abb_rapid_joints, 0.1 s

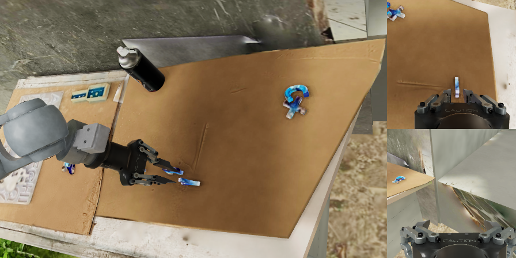R joints -108 44 86 87 30 -7 -71, 296 -557 223, 70 41 -58, 51 -86 1, 101. L joints 11 -20 51 -111 -18 28 43, 322 194 67, 2 -36 -93, -100 -3 -1, 23. Camera 175 -202 704, 33 47 -82, 18 -88 -44
T_ROB_R: MoveAbsJ [-107.7,43.9,85.9,86.7,30.5,-7.5,-70.9], vmax, fine, tool0;
T_ROB_R: g_MoveTo 101.0;
T_ROB_L: MoveAbsJ [11.4,-20.4,51.2,-110.6,-17.7,28.3,43.4], vmax, fine, tool0;
T_ROB_L: g_MoveTo 23.5;

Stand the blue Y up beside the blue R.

T_ROB_L: MoveAbsJ [11.5,-20.5,51.4,-110.4,-17.6,28.2,43.3], vmax, fine, tool0;
T_ROB_L: g_MoveTo 22.8;
